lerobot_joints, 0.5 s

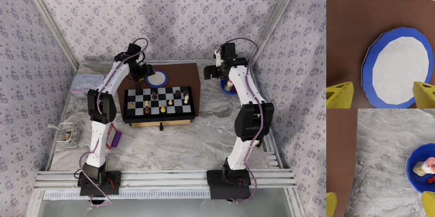R joints 3 107 100 -51 -1 0, 475 -274 205, 52 4 -85, 7 -100 0, 87. L joints -19 138 132 -57 17 -31, 532 87 131, 33 -41 -85, 10 -88 46, 59. Camera -171 -6 974, 50 1 -86, -1 -100 -1
{"right_j1.pos": 3.3, "right_j2.pos": 107.0, "right_j3.pos": 100.3, "right_j4.pos": -51.3, "right_j5.pos": -1.0, "right_j6.pos": -0.4, "right_grip.pos": 93, "left_j1.pos": -19.1, "left_j2.pos": 137.5, "left_j3.pos": 131.9, "left_j4.pos": -57.0, "left_j5.pos": 16.8, "left_j6.pos": -31.4, "left_grip.pos": 64}

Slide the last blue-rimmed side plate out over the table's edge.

{"right_j1.pos": 3.3, "right_j2.pos": 107.0, "right_j3.pos": 100.3, "right_j4.pos": -51.3, "right_j5.pos": -1.0, "right_j6.pos": -0.4, "right_grip.pos": 94, "left_j1.pos": -19.1, "left_j2.pos": 135.7, "left_j3.pos": 125.3, "left_j4.pos": -50.0, "left_j5.pos": 16.7, "left_j6.pos": -31.4, "left_grip.pos": 65}
